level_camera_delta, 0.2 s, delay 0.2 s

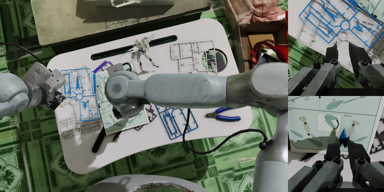R -46 1168 236, 0 100 0, 93 0 36, 11. L -252 1107 281, 22 95 22, 72 0 -70, 17. Camera 1207, 0 97 25, 100 0 0

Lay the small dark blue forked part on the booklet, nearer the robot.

R486507497500500500495 L500500500500500500501
